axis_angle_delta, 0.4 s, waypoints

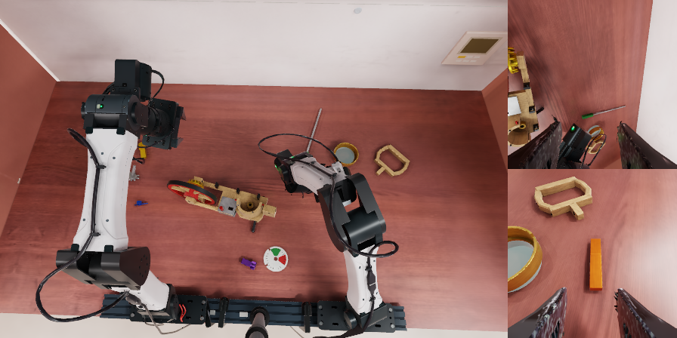R 369 -231 48, 20 -83 -51, -97 -22 -2, 39. L 406 213 299, 40 -23 -89, 88 -16 44, 43. Camera 47 17 934, 38 2 -93, 4 -100 -1

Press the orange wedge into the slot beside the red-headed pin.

right position: -0.1 -0.1 -1.4; rotation: -0.67 0.71 0.19 2.0; gripper: 4.0
left position: 0.0 0.0 0.0; rotation: 0.74 0.13 0.66 0.1; gripper: 4.3
